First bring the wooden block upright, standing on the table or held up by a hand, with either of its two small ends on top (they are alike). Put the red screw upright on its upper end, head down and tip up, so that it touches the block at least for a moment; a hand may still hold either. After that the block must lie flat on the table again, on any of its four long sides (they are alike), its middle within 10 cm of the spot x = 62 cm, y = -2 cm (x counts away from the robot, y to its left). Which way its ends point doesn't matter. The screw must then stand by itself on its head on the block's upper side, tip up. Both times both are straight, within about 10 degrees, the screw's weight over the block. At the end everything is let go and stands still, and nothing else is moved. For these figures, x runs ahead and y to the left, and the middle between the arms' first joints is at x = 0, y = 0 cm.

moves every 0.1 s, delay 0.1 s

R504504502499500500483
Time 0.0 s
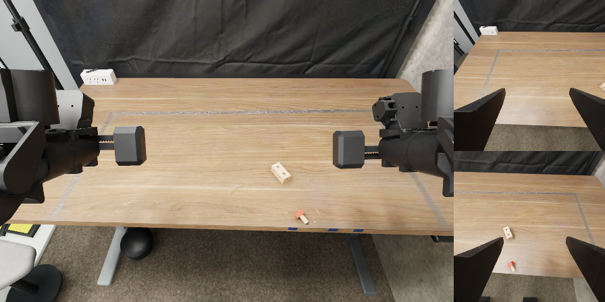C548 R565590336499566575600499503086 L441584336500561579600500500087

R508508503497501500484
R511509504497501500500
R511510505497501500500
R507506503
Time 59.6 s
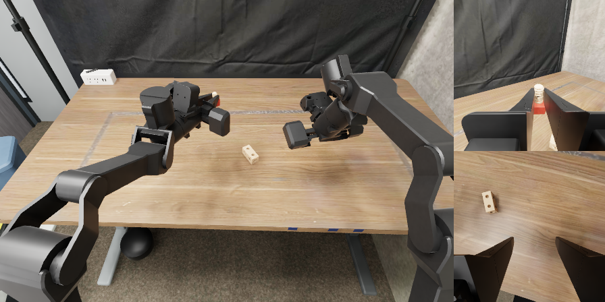C548 R552621368489592539597501524058 L490595386557504582582499443009

R503495499
R504495499
R504494499
R504494499501501500500
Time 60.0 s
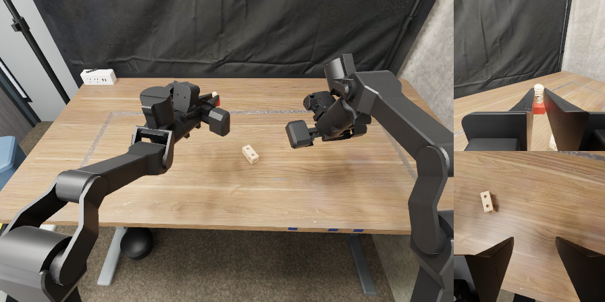C548 R554620368490592539597501524058 L490595386557504582582499443009

R503495499
R503494499
R503495499
R501496500
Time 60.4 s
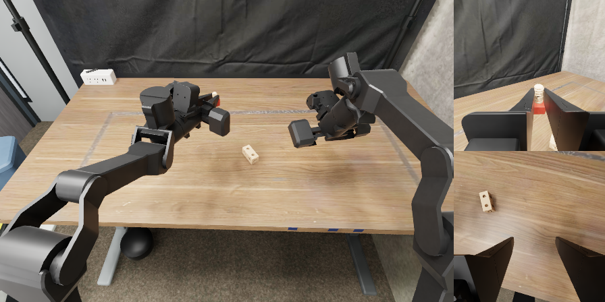C548 R555619367490592539597501523058 L490595386557504582582499443009

R499497501
R499497500
R499497500
hold
R500498500
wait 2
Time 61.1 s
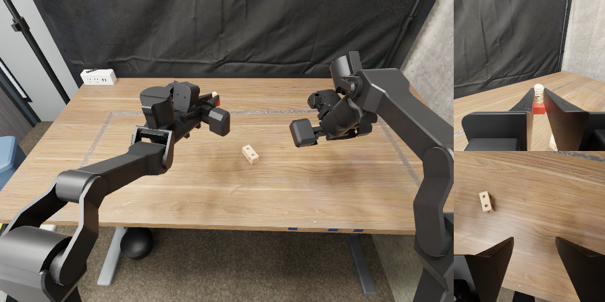C548 R555619367490591539597501523058 L490595386557504582582499443009

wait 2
L504505502
L513519508
L527538512500502500491
L537555513499504500491
L542566509499505500492
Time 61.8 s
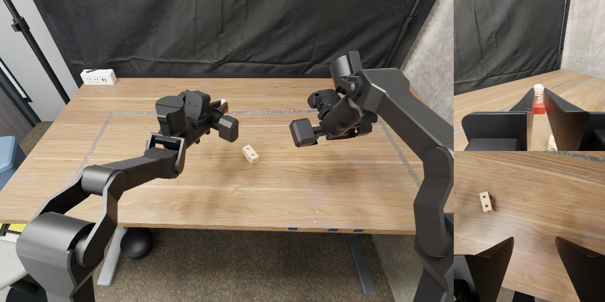C548 R555619367490591539597501523058 L500609389559505580581499441009

L542569504499504499491
L538565498500504499491
L530553495
L518533495500502500491
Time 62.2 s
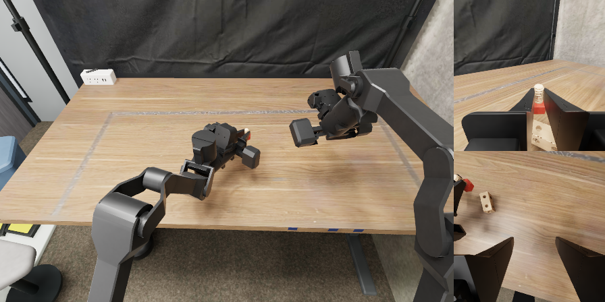C548 R555619367490591539597501523058 L514632389564505577577498436009

L508513498
L500502501
hold
hold
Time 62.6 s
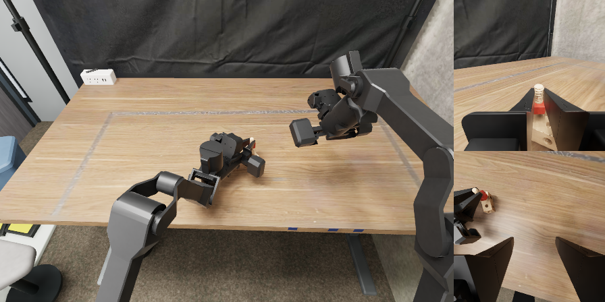C548 R555619367490591539597501523058 L516638388564505576577498436009

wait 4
L500502499
L501504499
L501505499
L501506499
L501504498
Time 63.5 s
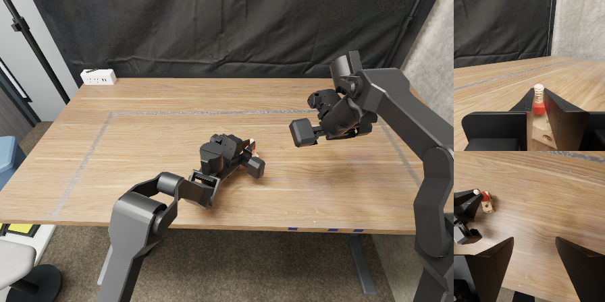C548 R555619367490591539597501523058 L517640387564505576577498436009

L500504499
L500504499
L499504500
L500505499
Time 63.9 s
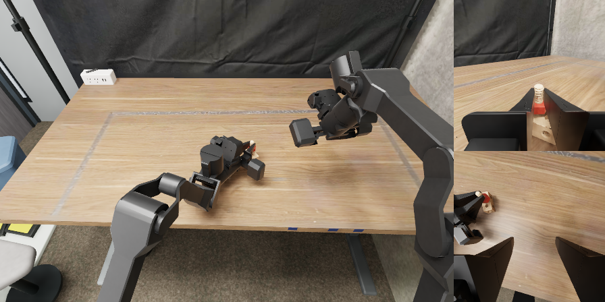C548 R555619367490591539597501523058 L517641387564505576576498436009

L500506500
L500505500
L500504500
L500503500
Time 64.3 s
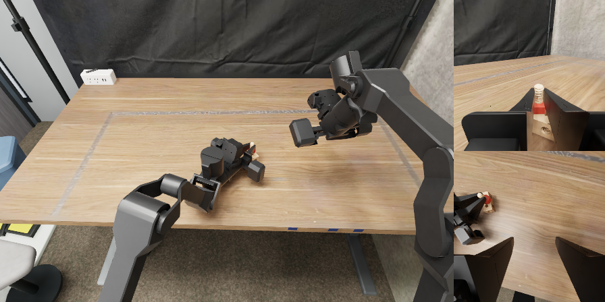C548 R555619367490591539597501523058 L517642387564505576576498436009

L500505500
L500500500
L500500500
L500503500
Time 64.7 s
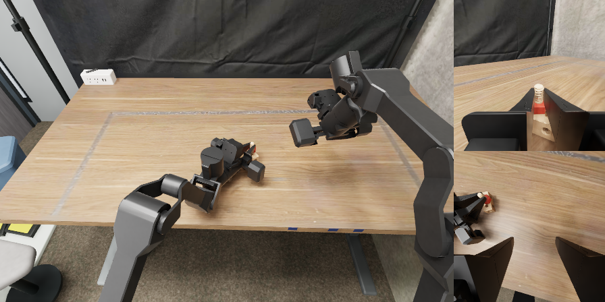C548 R555619367490591539597501523058 L517642387564504576576498436009

hold
hold
L500500499500500500539
L500497499500500500539
L500498499500500500533
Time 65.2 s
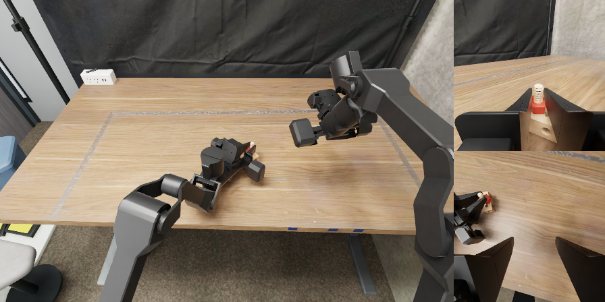C548 R555619367490591539597501523058 L517643387565505576576498436037

L499498501500500500511
L496488497
L493476492
L487464485
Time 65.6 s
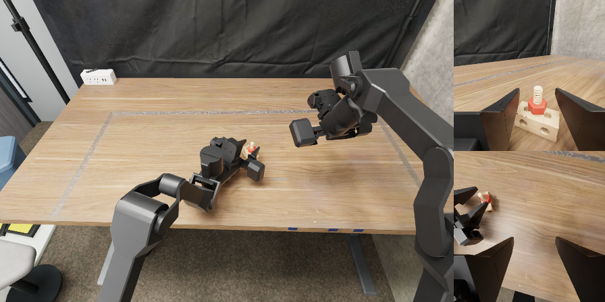C548 R555619367490591539597501523058 L516638386564505576576498436048

L482458480
L483463480
L486468483
L493483491
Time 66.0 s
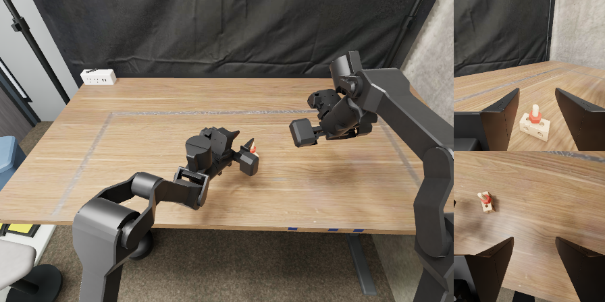C548 R555619367490591539597501523058 L509623379564505576577498436048

L498494497
hold
hold
hold
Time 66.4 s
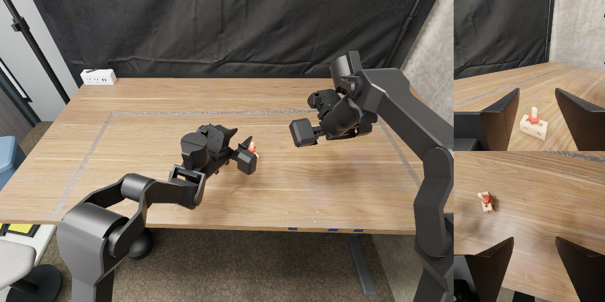C548 R555619367490591539597501523058 L509621378565505576576498436048

hold
hold
hold
hold
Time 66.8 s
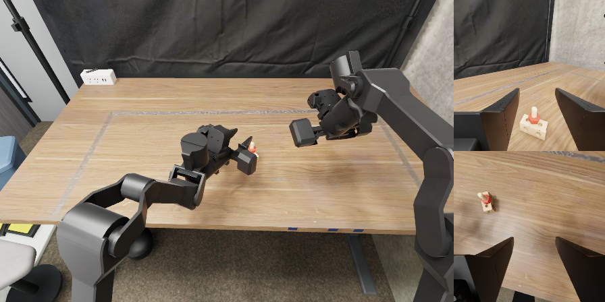C548 R555619367490591539597501523058 L509622378565505576576498436048

hold
hold
hold
hold
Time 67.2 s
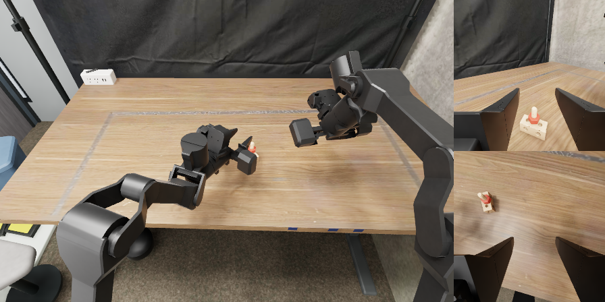C548 R555619367490591539597501523058 L509621378565505576576498436048

hold
hold
hold
hold
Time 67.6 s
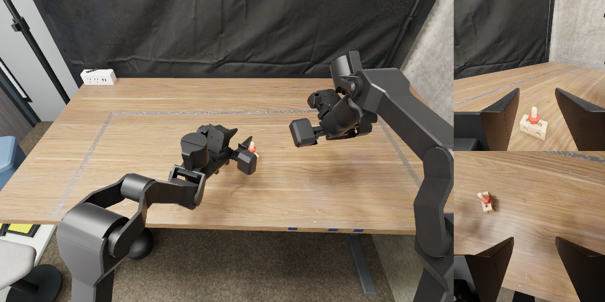C548 R555619367490591539597501523058 L509621378565505576576498436048

done
